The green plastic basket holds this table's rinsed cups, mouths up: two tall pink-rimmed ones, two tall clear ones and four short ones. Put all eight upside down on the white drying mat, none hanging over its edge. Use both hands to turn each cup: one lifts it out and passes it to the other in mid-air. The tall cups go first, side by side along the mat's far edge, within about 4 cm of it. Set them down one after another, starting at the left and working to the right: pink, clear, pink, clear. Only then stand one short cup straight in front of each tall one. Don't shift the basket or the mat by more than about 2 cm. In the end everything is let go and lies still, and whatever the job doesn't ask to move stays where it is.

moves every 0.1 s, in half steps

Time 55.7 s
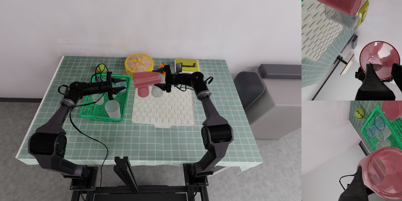C556 R512661394418540542518586453069 L471661383579536549504417555034

R556538517520484454490 L459526483519520544500
R560544519520484451490 L459528483520522545500
R562546521520482451490 L461530485521522547500
R561548523520482451490 L459532486523522546500
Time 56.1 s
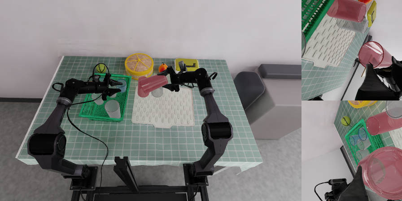C556 R522668396426556538544582464069 L466664380576549544529415544034

R562548525522482453490 L460534488523520546500
R562550528522484453490 L460534488521520547500
R563550529523484452490 L460534488521520547500
R561552533523484452490 L459536489521520547500
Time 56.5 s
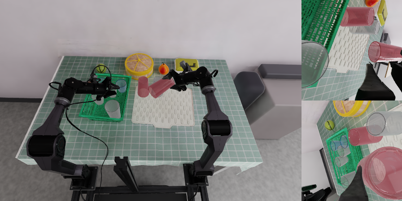C556 R532676399438569538566572477069 L461668378568560542553420530034

R560550535523484452490 L460536491523520546500
R558550539523484452490 L461536492523520546500
R556548543526484452490 L464538490521522547500
R552544551528486451490 L466540489521520547500
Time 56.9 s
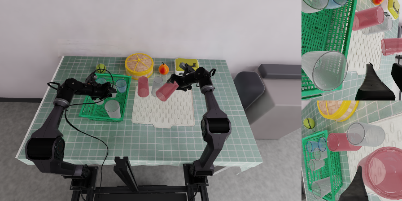C556 R540684402450578538581558489069 L456672376560569542570430515034

R547544554529486452490 L465542491521520547500
R536546556529486452490 L464542495521518547500
R527546558529484452490 L465542497521520547500
R514542560529482452490 L465540497524520547500
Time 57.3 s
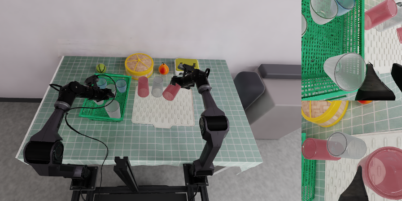C556 R548691411468582547594534504069 L452677373546577543587450497034

R507538561529484452490 L468538497524520547500
R503524546521488466490 L474528502517512535500
R496518544522490470490 L477526503516510531500
R492514542520490474490 L477524503515510529500
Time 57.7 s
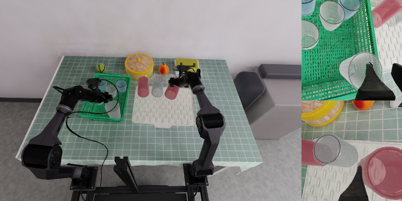C556 R549696416479583552598517513069 L449681372536581547593467485034

R492514542520490474490 L478524502515512529500
R489512539520492477490 L480522503514512527500
R489508534517492482490 L481520505514510525500
R486504531516494485490 L484518505513508523500
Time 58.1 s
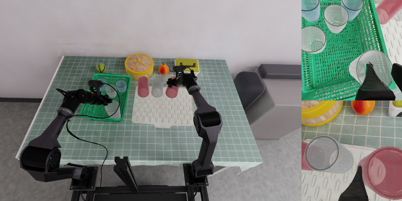C556 R547699420485581557598506518069 L447683372529582550595480477034

R486502528515494486490 L485518507512508521500
R491498525513496490490 L485518507512508521500
R493494521511498494490 L485520507512508521500
R495492516508498497490 L486518505511506517500
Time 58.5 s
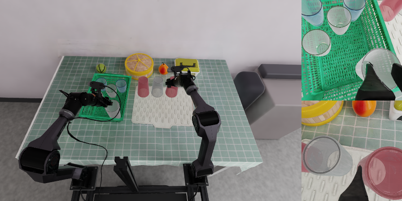C556 R547700422487580558598502519069 L446686372524582552596489472034

R494492515508498497490 L489512506507504512500
R494492515508498497490 L492508506506502508500
R494490515508498497490 L492504506505502506500
R494490515508498497490 L492504506504502505500
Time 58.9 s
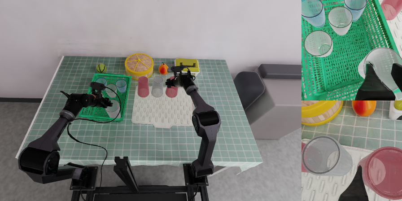C556 R547700422487580558598501519069 L446686371523582553595492471034

R494490515508498497490 L492504506504500505500
R494490515509498498490 L492506506
R494490515509498498490 L494506505
R493488513509498498490 L494504505
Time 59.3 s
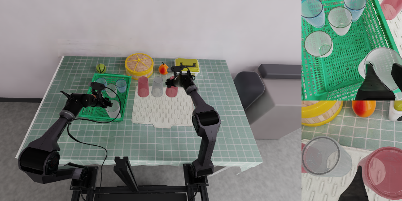C556 R547700422488580558598501520069 L446686371523582553595493471034

R494490512506498498490 L495504506
R494492512506500498490 L495506506
R496492511506500498490 L493506508
R495492509 L493504508
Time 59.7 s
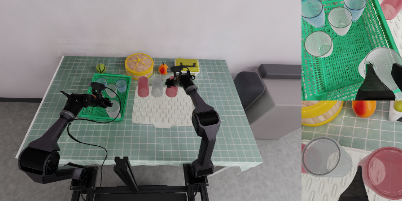C556 R547700422488580559598500520069 L446686371522582553595493470034

R495490509506498498490 L492504506
R496490511507498499490 L492506506
R496490511507498499490 L492506506
R496490511506498498490 L492506506
R496492511 L492506506
R496490511 L492506506
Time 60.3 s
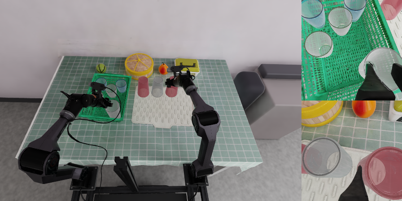C556 R547700423488580559598500519069 L446686372522582553595493470034

R497490510 L494504505
R496490508 L495502504
R496490508 L497502502
R496492508
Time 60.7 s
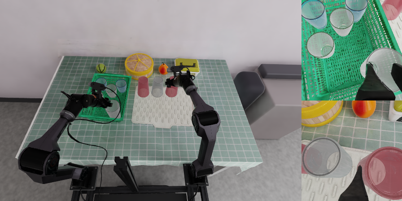C556 R547700423488580559598500519069 L445686372521581554595495470034

R495492509
R497490510
R496490508
R496500508504500499490 L493520511
R496508508503500500490 L486538518
R495514506501502502490 L492556522
R495518506 L502568522
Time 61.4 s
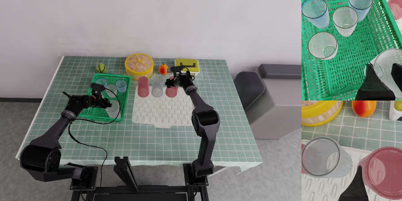C556 R547701423488580558598501519069 L443692374520581555596496471034

R494516505 L508566519
R494514505501500502490 L510562520
R495508506 L509546515
R495506506 L510534510
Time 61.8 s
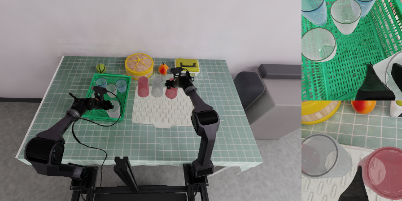C556 R547704422488581557598501518069 L443700377520581555596496471034

R495502506503500500519 L509520505499502498467
R495502506503500500519 L508512501499502498467
R495502506503500500513 L507510499499502498481
R495502506 L507510499496502498489
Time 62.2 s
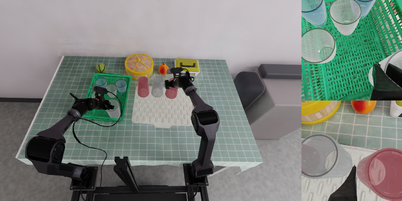C556 R547704422488581558598501518086 L444701378520581556595496471013

R495502506 L507510499496500498488
R494502505 L506508498496500498488
R494490502 L503498498
R496480498 L503488498
R498456491 L499466498
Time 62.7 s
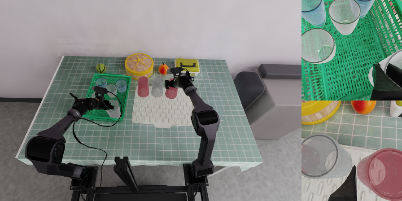C556 R547703422488581558598501518086 L444701377521581555595496470013

R499434483 L497442502
R496422478499502506500 L492420506497496492490
R492422473499504511500 L489408509496494485490
R487432470495506519500 L489406506489490476490
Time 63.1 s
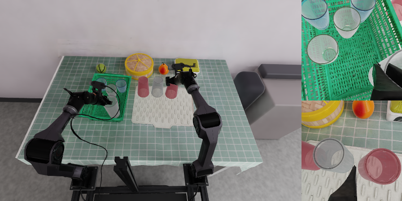C556 R546692419487581557598504517086 L442691378522582553596492472013

R483438468491508527500 L495408504486486468490
R480442468487512533509 L507414502482484461490
R477444467485514537509 L515426503480484458490
R473446465485514539505 L526442505476482456490
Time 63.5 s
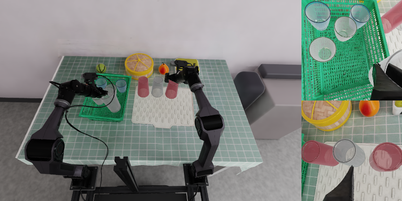C556 R542684414476582553597522510094 L442677380532581549595473483013

R472448464485516542500 L534450504474482454490
R469450463483516543500 L542458505475480451490
R469450463484516545500 L549460505475480451490
R467452464483516546500 L555464506478480452490
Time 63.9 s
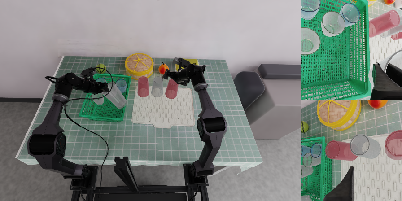C556 R537677407462579548590544498094 L447672381545578544587450499013

R466452463483516546500 L556466507478482452490
R465454461483516546500 L559470507478482452490
R465456461483516546500 L562472508478482452490
R465460461481516547500 L563472507478480452490
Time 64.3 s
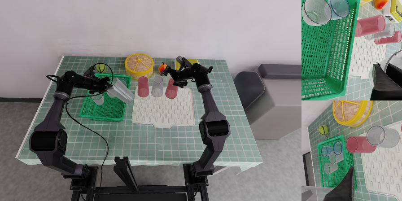C556 R531670401448572546575564485094 L454669382557571541572433516013

R465462461480516546500 L566472507478480452490
R465462461480516546500 L569474510480480452490
R465462464481516547500 L567478511479480450490
R466462466481518547500 L565482513478480452490
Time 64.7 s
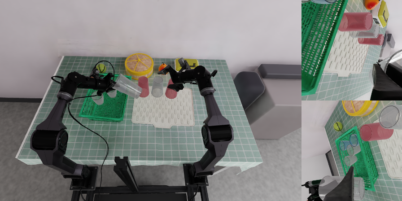C556 R524664394435563543556578471094 L464666383567561542552421531013

R470462470482518549500 L564482511478480452490
R471462472483518546500 L561482511478480452490
R472462474484518545500 L559482510479480453490
R482472486489514531500 L543484507486486465490
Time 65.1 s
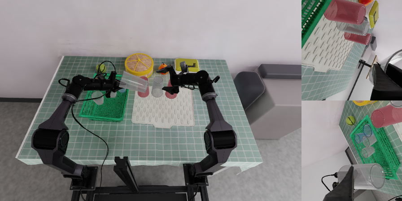C556 R519659389425550544533585459094 L472665385575550544529416545013

R483476488491512527500 L539484508487486467490
R482478486491510527500 L536484507487486467490
R482482486491510525500 L535484506488488469490
R482482486493508523500 L532482506488490471490
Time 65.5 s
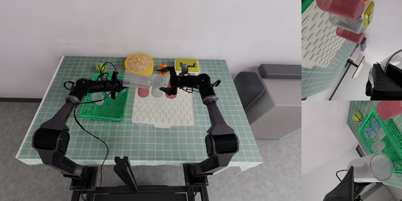C556 R517656387422542546519586453094 L477664386577542547514416553013

R484484489493508521500 L528482504489492473490
R484484489493508518500 L527484502490492475490
R485486491495506516500 L524486502493492478490
R487486490495506516500 L524486502493492478490
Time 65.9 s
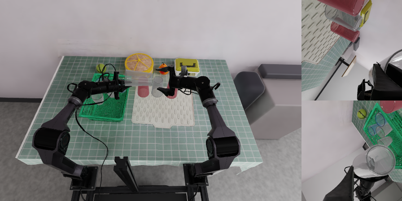C556 R514653385420537548509586450094 L480664386579537549502418558013

R487488490495506516500 L524484502492494476490
R489490493495506514500 L521482501494496479490
R492492496496504508500 L516482501497498487490
R493496498 L512486499498500491490
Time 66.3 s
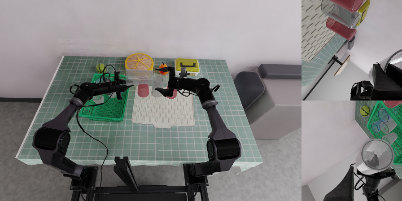C556 R513652384419533549503585448094 L481663387579533551495420560013

R494498499 L510488497499502493490
L510488497499502493490
L510488497501502494490
L509488498501502494490
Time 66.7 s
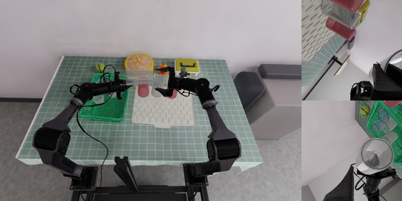C556 R513652384419533549503585447094 L481663387579533551494420560013

L510488497501502494490
L508488497501502494490
L508488497501502494490
L508488497501502494490
